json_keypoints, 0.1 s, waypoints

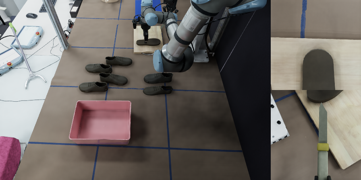R 158 -269 102, 12 23 -97, 88 -47 0, 17. L 349 -47 61, -1 0 -100, 8 -100 0, 81. Camera 382 1123 1031, 2 -57 -82, -100 -3 -1
{"right": {"points": [143.7, -296.1, 218.0, 141.3, -260.1, 102.0, 174.5, -277.6, 102.0]}, "left": {"points": [349.2, -47.4, 180.6, 352.4, -97.8, 60.5, 344.7, 3.4, 60.6]}}

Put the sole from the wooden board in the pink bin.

{"right": {"points": [144.0, -296.0, 217.6, 149.1, -263.8, 101.6, 167.1, -273.3, 101.6]}, "left": {"points": [349.4, -50.5, 181.1, 354.2, -100.9, 61.1, 344.5, 0.1, 61.2]}}
